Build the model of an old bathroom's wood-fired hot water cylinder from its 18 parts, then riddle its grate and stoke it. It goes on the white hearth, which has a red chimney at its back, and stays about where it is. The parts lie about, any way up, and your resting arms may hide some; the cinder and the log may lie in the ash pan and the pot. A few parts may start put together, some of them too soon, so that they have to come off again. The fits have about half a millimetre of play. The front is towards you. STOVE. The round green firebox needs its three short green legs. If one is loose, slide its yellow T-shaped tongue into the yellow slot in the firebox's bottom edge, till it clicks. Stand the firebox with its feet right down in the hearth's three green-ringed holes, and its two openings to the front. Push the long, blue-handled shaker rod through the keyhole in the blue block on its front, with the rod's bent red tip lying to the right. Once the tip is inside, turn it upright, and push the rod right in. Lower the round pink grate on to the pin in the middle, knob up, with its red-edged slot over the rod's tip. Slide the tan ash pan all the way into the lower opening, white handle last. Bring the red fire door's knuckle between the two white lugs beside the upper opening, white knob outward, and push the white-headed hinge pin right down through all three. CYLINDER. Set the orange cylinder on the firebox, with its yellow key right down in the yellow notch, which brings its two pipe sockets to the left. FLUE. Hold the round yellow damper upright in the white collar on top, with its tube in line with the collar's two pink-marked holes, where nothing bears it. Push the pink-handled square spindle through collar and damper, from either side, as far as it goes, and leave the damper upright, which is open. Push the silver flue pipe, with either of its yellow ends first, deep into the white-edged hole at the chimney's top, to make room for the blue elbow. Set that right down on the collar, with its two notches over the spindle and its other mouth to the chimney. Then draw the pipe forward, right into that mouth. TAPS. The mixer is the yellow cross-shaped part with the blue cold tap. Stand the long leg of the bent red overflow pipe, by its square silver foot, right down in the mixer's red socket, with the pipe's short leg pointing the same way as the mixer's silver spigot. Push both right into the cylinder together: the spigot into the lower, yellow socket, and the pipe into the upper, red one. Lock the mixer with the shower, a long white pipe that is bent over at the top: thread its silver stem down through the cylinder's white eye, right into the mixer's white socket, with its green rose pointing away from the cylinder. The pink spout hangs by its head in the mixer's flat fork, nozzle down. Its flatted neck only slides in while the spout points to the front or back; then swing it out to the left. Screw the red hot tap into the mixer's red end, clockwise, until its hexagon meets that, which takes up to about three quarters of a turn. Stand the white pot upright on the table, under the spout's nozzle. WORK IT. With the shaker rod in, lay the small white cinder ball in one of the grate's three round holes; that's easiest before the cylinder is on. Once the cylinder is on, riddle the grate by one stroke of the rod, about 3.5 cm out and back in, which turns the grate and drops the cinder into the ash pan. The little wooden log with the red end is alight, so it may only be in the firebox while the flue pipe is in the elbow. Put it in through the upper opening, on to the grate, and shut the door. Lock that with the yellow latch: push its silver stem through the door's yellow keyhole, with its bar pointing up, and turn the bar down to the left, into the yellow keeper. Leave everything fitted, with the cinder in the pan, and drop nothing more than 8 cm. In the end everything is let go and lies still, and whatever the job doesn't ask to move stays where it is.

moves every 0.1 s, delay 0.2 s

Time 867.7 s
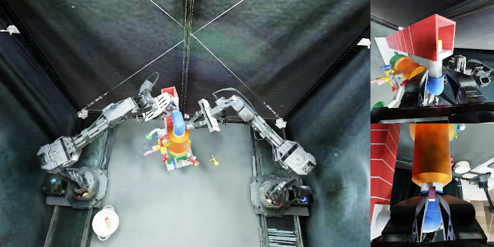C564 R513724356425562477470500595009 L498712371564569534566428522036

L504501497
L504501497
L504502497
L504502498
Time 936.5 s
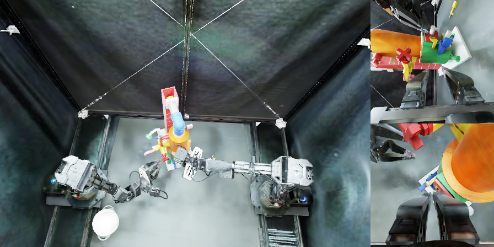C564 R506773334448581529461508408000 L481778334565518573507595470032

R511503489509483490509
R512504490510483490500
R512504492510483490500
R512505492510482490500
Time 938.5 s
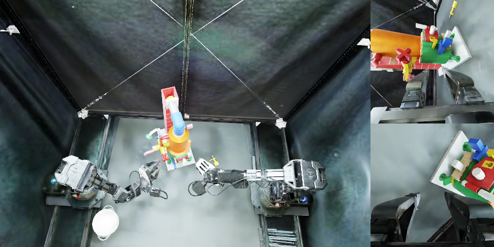C564 R530782331470587540572548449039 L481778334565519573507595470032

R520515503510483489500
R520516503510482488500
R520516503510482488500
R521516503510482489500
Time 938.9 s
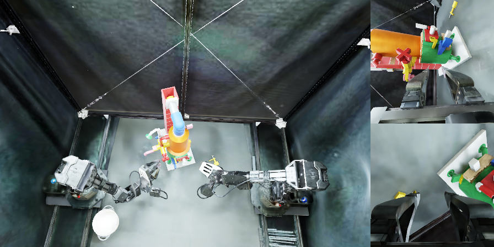C564 R537785333472585545586543472039 L481778334565519573507595470032

R521516503510482489500
R521516503510482488500
R520516503510482488500
R521516503510482488500
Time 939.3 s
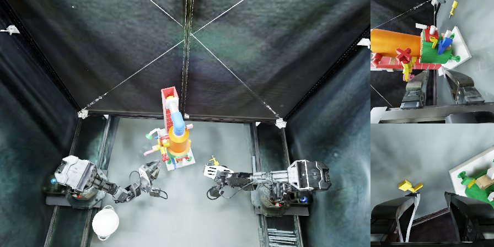C564 R543789335473582550594533496039 L481778334565519573507595470032

R521516502510482488500
R521515502510482488500
R519514501509484488500
R516513500507487490500
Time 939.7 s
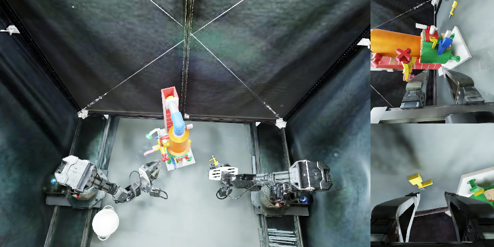C564 R549793336473579555596520519039 L481778334565519573507595470032

R513512499505489492500
R512512498505491492500
R512511499504492493500
R512512499504493493500
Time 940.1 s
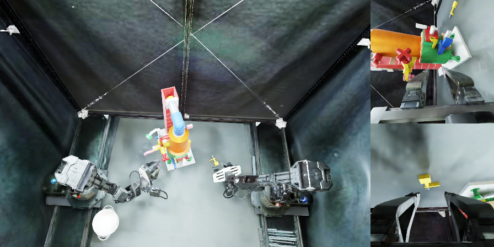C564 R553795337471577557593509534039 L481778334565518573507595470032

R513512499503493493500
R510509499502496494500
R506506499501498496500
R505506499500499497500
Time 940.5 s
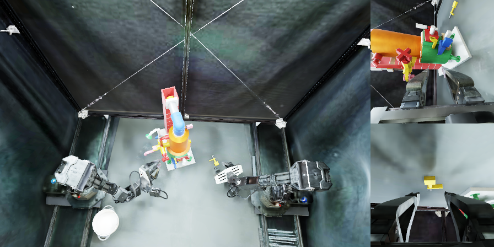C564 R555796337470575559591503542039 L481778334565518573507595470032

R504506498
R505506498
R505506498
R505506499500500497500
R505505499
R505506498500499497500
R505506499
R504505499
R505506498500499497500
R506506499
R506506498
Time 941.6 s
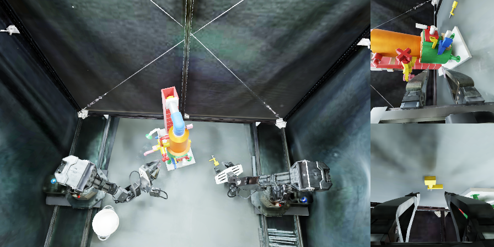C564 R555796337470575559590503543039 L481778334565518573507595470032

R505506498
R507514501499500496500
R510521504499501494500
R510519504500501494500
R506516505500501496500
R502515506
R501515507
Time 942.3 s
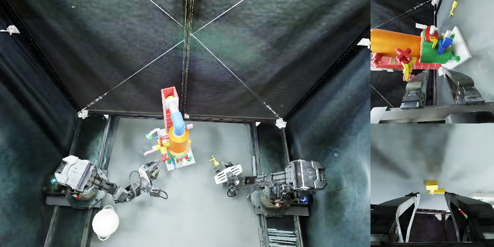C564 R555800338472576559591500542039 L481778334565518573507595470032

R500511506
R500510504
R500511505
R500511505
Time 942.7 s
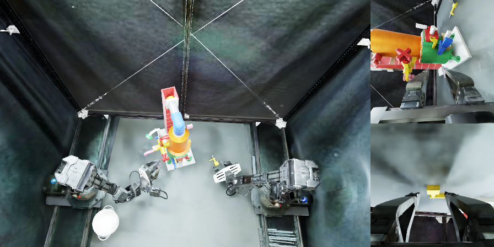C564 R555803340473576559591500542039 L481778334565518573507595470032

R501509504
R503507501
R504505500
R504504500
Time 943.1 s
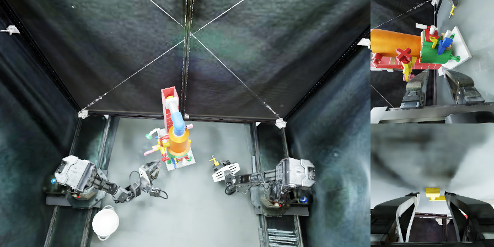C564 R554805342473576559591500542039 L481778334565518573507595470032

R504505499
R506505499
R505505499
R505505499
R505505499
R505505499
R505505499
R505504499
R504503499
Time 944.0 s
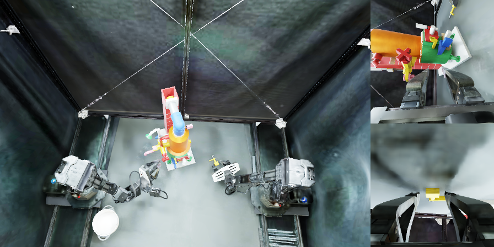C564 R554805342473576559591500542039 L481778334565519573507595470032

R503502499
R503502500
R502502500
R502502500
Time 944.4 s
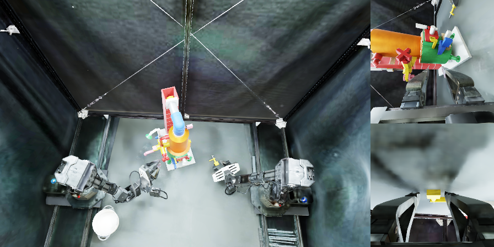C564 R554806342473576559591499542039 L481778334565519573507595470032

R502502500
R502502500
R502501500
R502501500
R503502500
R502501500
R503502500
R503502500
R502501500
R502501500
R502502500
R503501500
R503500500
R502499500500500499494
R502500500500499499494
R502500500500499499487
R502500501500500500487
R502500501500500500487
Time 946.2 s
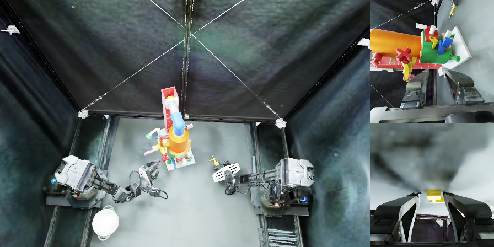C564 R554806342474577559591499542032 L481778334565518573507595470032

R502500501500500499487
R502500500500500499488
R502500501500500500488
R502500501500500500494
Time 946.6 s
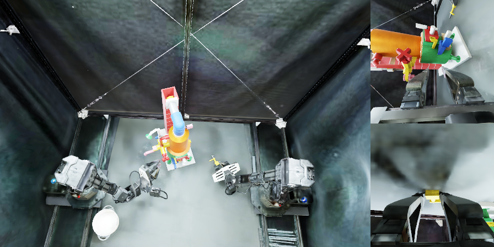C564 R554806341473577559591499542021 L481778334565518573507595470032

R502500501500500499494
R503500501500500499494
R502500501500500500504
R502500501
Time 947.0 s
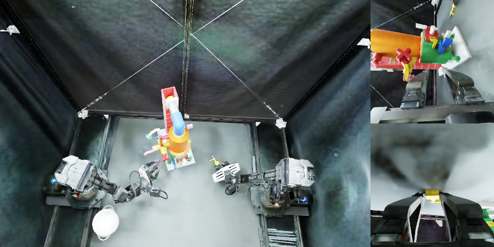C564 R554806341473577558591499543021 L481778334565518573507595470032

R503500501
R502500501
R502500501
R502500501
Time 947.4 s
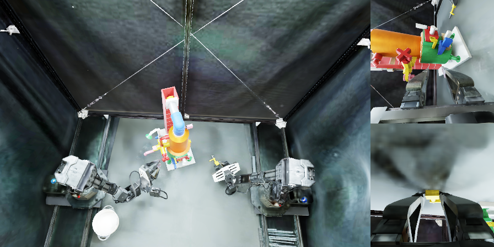C564 R554805342473577558590499543021 L481778334565518573507595470032

R502500501
R502501501
R502500501
R502500500
R502500501
R502500500
R502500501
R500485500 L504502502500495500500
R498470501500500501500 L509504504500489500500
R496472501 L509504503500490501500
R494471500498502507500 L509504505500488501500
R493467499496502511500 L510506507500486501500
R491466495494503516500 L512506508499483500500
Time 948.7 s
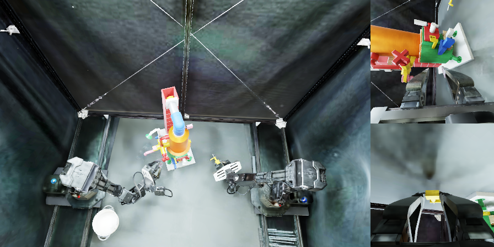C564 R554798341472577558590500544021 L483779336557519580509595471032

R489469491492503519500 L512506508499483501500
R485473485491501520500 L508503505500489500500
R482475482491501520500 L503500503500495499500
R479478479491501520500 L501499501
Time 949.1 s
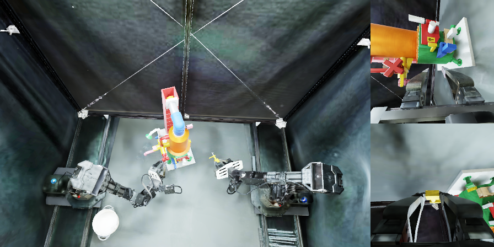C564 R551786339459574554589520541021 L487781338542520589513595472032

R476480477491500519500
R476486476493499517500 L502499501
R477489478494499515500 L502499500
R477491479495498514500 L502499500
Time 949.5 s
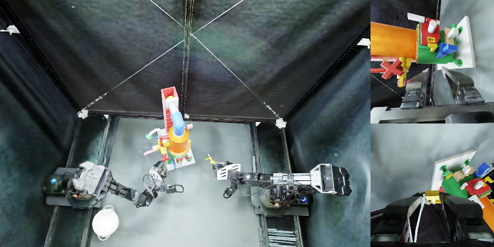C564 R544778333442566548582547533021 L487781338540520590514595472032

R479493481496499513500 L502499500
R476492481496499513500
R474490481496499514500 L502499501
R473491481496499515500 L502499501
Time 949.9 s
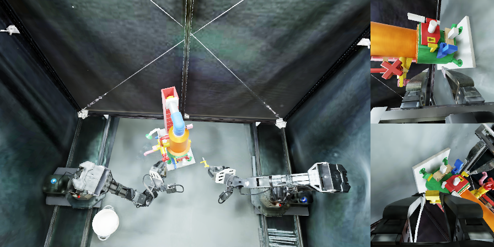C564 R536774327430557544571565527021 L487781338540520590514595472032

R471490481496499516500 L502499500
R469492480496499518500 L502499501
R468492480495499519500 L502500501
R467494481494499520500 L502499501
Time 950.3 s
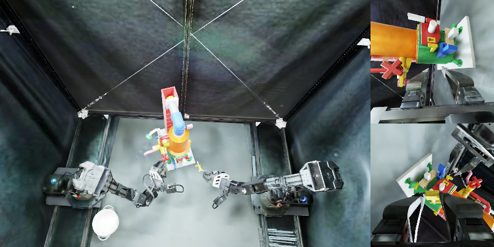C564 R528772321422546542558579521021 L487781338540520590514595472032

R467495483494500521500
R469497487493500522500 L502499500
R471498489493500523500 L502499500
R475500495494501522500 L502499500
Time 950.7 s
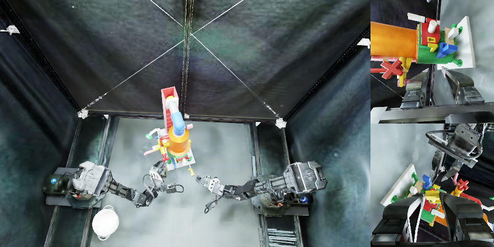C564 R518772316413530540538592513021 L487781338540520590514595472032

R479501499494501520500 L502499500
R484499500496501516500 L502499500
R488497503497500511500
R491497507498500508500
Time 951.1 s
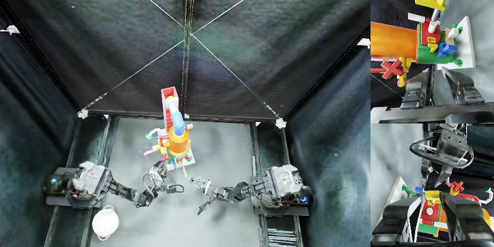C564 R511774315409512539515599505021 L487781338540520590515595472032

R493497509498501506500
R493496509498501506500
R494496508498501506500
R494495508499501506500
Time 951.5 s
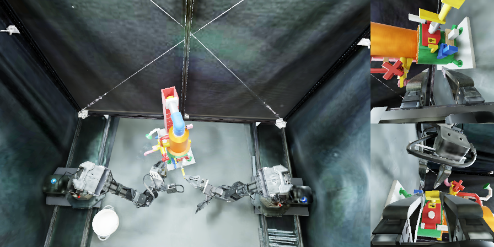C564 R509775317408506539508600503021 L488781338540520590515595472032

R496494505499501504500
R498494502
R498494501
R498493501
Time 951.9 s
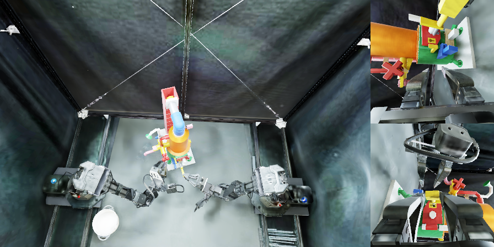C564 R508775319408504540505600502021 L488781338540520590515595472032

R498493501
R498493501
R498493501
R498494501
R499494501
R499494500
R498493501
R499495501
R499494500
R499495501
R499494501
R498493500
R497493504499500502500
R496492508498499502500
R496491509497500502500
R495490507497500502500
R495490506497499502500
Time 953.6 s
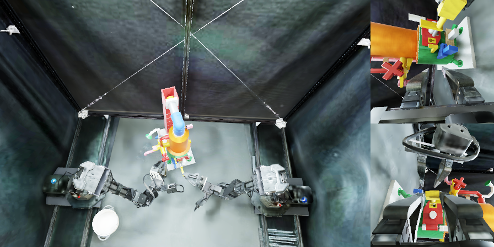C564 R508775320408505539505600500021 L488781339539520590515595472032

R495490507498499502500
R496491506498500502500
R498494502
R499497500500500501500
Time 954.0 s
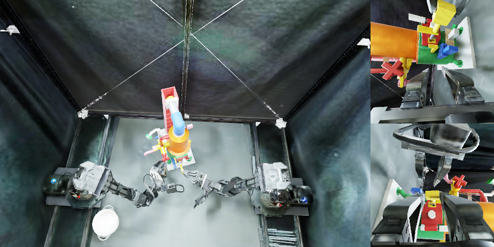C564 R507774323408506538506600498021 L488781339539520590515595472032

R499496500
R499497500
R499496500
R499497501
R499496500
R499496500
R499497500
R499496500
R499496501
R499496500
R499495500
R499496500
R499496500
R499497502
R499497503
R499498505
R499500505
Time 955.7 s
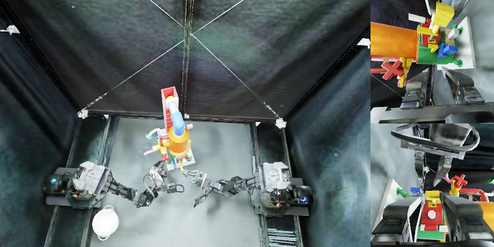C564 R507774323408506538506600497021 L488781339539520590515595472032

R498499505
R496497505
R497497503
R499495501
